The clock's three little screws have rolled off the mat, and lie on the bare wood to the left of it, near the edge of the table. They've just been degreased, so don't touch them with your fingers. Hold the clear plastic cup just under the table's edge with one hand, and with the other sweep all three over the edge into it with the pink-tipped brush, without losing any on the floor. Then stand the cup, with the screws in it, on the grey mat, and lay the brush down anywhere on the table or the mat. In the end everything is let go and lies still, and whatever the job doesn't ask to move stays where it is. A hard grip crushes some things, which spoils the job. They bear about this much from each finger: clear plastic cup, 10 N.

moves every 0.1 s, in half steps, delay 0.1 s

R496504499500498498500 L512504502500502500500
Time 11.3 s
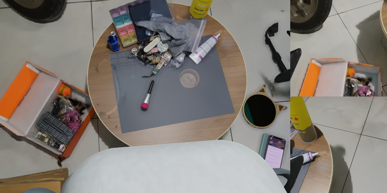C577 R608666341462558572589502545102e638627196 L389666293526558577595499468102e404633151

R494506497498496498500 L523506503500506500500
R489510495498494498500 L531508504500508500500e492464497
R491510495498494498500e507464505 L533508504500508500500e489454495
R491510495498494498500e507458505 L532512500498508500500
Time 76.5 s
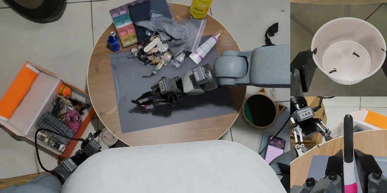C577 R493705290413543478475499597014e621609290 L469747268557557560572500431064e373637197

R477504479496496513490 L507498495500498500500
R479504481495496511490 L508498497
R482502484495496511490 L507498495500496498500
R480502485495496511490 L506498499
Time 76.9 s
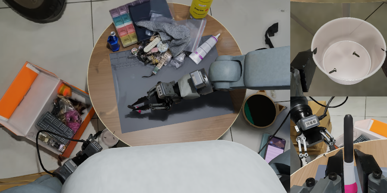C577 R489705285410536474472500596014e618614293 L470748268556557560573501432064e373637196

R479504483495496511490 L504498499
R477502481496496513490
R477504481496496513490
R480504485497496510490
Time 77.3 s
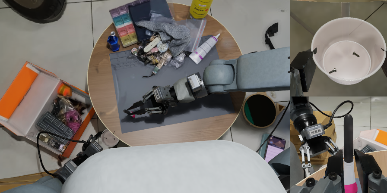C577 R485705282409527470469500595014e615619296 L470748267555557561574500433064e373637196

R480504485497496510490
R477502483496496513490
R477502481496496513490
R477504481496496513490
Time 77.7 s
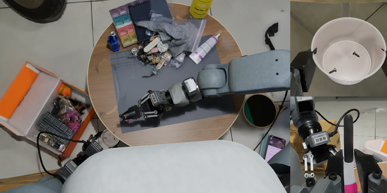C577 R481705278408519466466500594014e611625298 L470747267555557561574500433064e373637196

R480502485495498511490
R482508484497498508490
R482512484497498508490
R479514483497496508490
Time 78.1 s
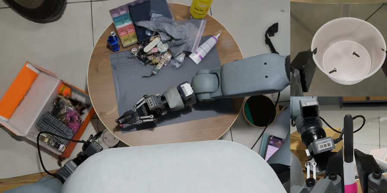C577 R478706274407511464464500593014e608631300 L470747267555557561574500433064e373638196

R484512488497498506490
R491516495
R496524501
R494518501
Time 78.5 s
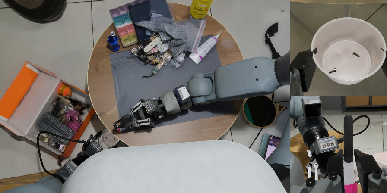C577 R476709272408508462462500593014e604636300 L470747267555557561574500433064e373638196

R494508499
R491506491
R486506486
R483506480
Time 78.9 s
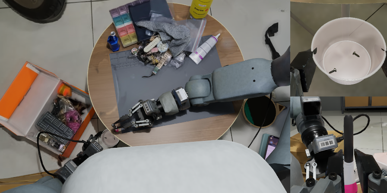C577 R474710271407507463463499593014e603638301 L470747267555557561574500433064e373638196

R485506478
R485506478
R485506478
R492494485
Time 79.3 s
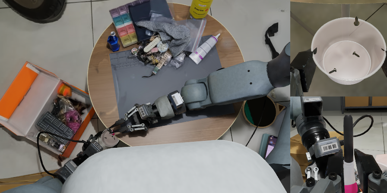C577 R471710268407507463463499593014e601638301 L470747267555557561574500433064e373638196

R499482490
R498468498
R498480500
R508492511502502498490
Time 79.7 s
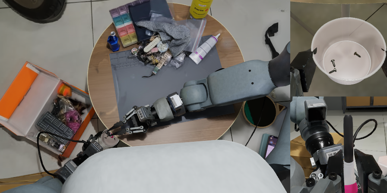C577 R470707266408508462462500593014e602636302 L470747267555557561574500433064e373638196

R515498520503504494490e510470503
R519496524503504492490e514464502
R521496521503502492490
R521496521503504492490
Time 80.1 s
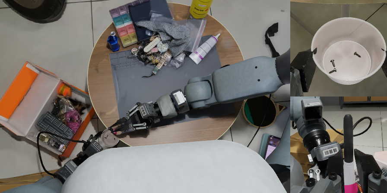C577 R473707269407513464464500593014e604631302 L470747267555557561574500433064e373638196

R519496522503504492490
R519496522503504492490
R514496516503502494490
R516496516501502494490
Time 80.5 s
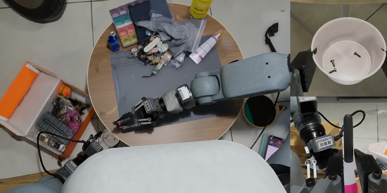C577 R477706273408519467466500594014e608626300 L470747267555557561574500433064e373638196

R519496518501504492490
R519498524503504492490
R519494522503504492490
R519496522505504491490
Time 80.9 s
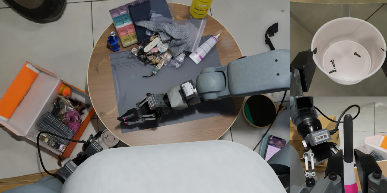C577 R481706277408525469468500595014e611621299 L470747267555557561574500433064e373638196

R521496519503504492490
R519496520503504492490e524484483
R514496516503502494490e520490483
R510492515503502495490
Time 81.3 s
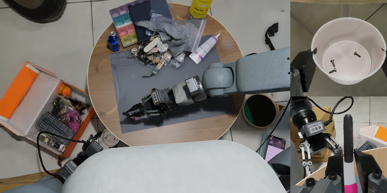C577 R486706281409532472471500596014e615616296 L470747267555557561574500433064e373638196

R510494517501502496490
R512496516501502496490
R512498514501502494490
R512498512501502496490
